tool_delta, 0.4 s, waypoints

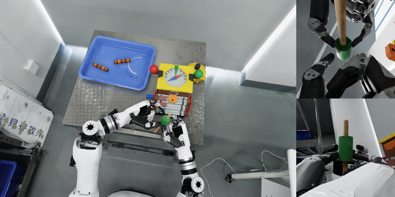R 56 668 201, -70 -59 40, 36 18 91, 25, tips -5 113 211, -5 155 204, -15 117 145, -33 120 143, -51 125 142. L 42 648 215, 82 -53 -21, 36 19 91, 37, tips 86 96 177, 88 163 182, 74 120 126, 90 120 117, 107 125 111. Camera 799, 0 91 41, 100 0 0

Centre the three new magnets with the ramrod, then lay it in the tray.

R500500500500500500475t500500500 L510499511500500500502t500501500i500500500
